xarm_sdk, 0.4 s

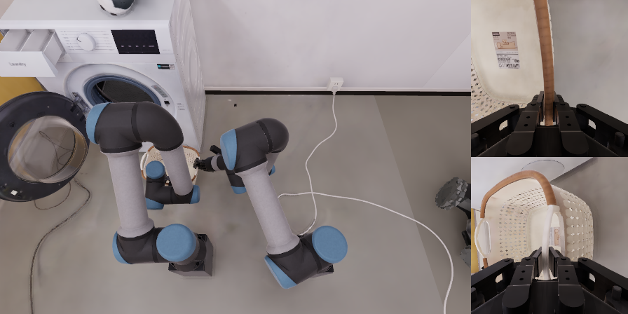R 438 270 201, 21 74 -64, -8 -64 -76, 8. L 347 447 189, 19 21 -96, -98 11 -17, 8. Camera -153 42 1373, 48 2 -87, 1 -100 -1
right.set_servo_cartesian([438.4, 269.6, 201.0, -129.9, -4.4, -12.2])
right.set_gripper_position(75)
left.set_servo_cartesian([347.1, 447.2, 188.8, -169.8, 13.3, -94.2])
left.set_gripper_position(81)

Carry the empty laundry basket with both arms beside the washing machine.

right.set_servo_cartesian([438.7, 234.7, 210.9, -129.7, -4.9, -12.4])
right.set_gripper_position(2)
left.set_servo_cartesian([347.4, 413.5, 196.8, -169.4, 13.5, -94.0])
left.set_gripper_position(0)
